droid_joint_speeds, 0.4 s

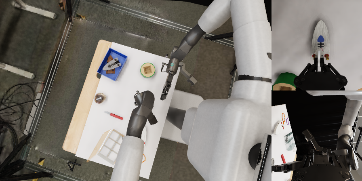R joints 60 74 -124 -106 -64 -18 -64, 196 -102 243, 10 99 11, 2 -12 99, 35. L joints -85 0 120 -87 34 -41 -49, 293 -57 75, 0 0 -100, 75 66 0, 7. Camera 325 -62 927, 2 -6 -100, -97 -25 -1

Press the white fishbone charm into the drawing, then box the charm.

[0.00, 0.00, 0.00, 0.00, 0.00, 0.00, 0.00, 0.50, 0.00, 0.01, 0.00, -0.01, 0.00, 0.00, 0.00, 1.00]
